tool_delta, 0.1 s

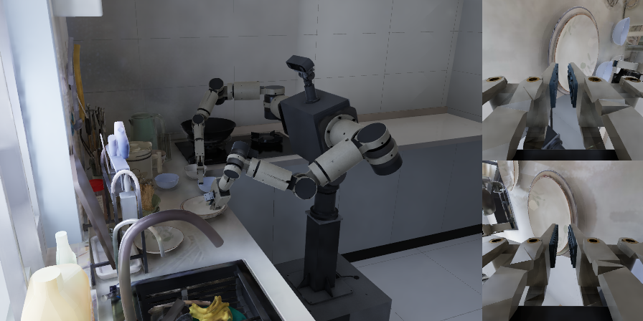R -179 730 1744, 8 71 -70, -9 71 70, 12. L -112 730 1498, -27 71 66, -26 -71 66, 11. Base. Camera 832, 0 34 94, 100 0 0

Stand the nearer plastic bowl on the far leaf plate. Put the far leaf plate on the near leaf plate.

R500500500500500500499 L505498499500502498499 B500500500
